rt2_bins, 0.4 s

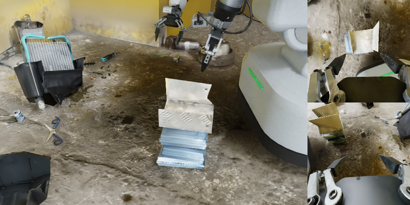R 340 -292 250, 29 54 -79, 88 -47 0, 100. L 253 131 339, 23 -14 -96, -32 -95 6, 100. Camera 424 926 691, -2 -85 -52, -100 3 0

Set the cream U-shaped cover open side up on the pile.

1 128 128 128 128 128 128 1 128 128 128 128 128 128 1
